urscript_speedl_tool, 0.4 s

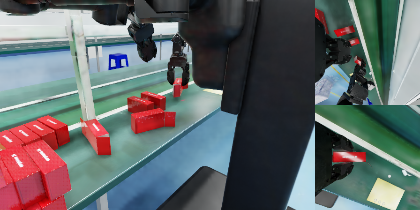R 114 303 1042, 6 97 24, 97 -1 -24, 40. L -33 137 871, 20 81 55, 79 -47 40, 0. Camera 375, 0 38 93, 100 -1 0

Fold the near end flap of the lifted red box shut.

speedl(in_tool([0.000, -0.001, -0.081, -0.01, -0.20, 0.39]), a=5) # right
rq_move(255) # right
speedl(in_tool([0.019, 0.023, -0.008, -0.11, 0.07, 0.06]), a=5) # left
rq_move(255) # left
